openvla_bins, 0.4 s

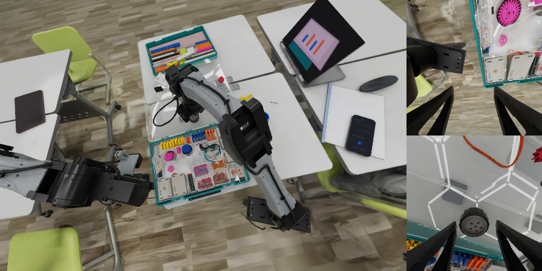R -42 -89 655, 5 31 95, 78 -61 16, 67. L -217 176 498, 8 36 93, 99 -10 -5, 70. Camera 618, -10 -36 -93

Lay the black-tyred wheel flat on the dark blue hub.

128 128 127 128 128 128 175 128 128 128 128 128 128 179
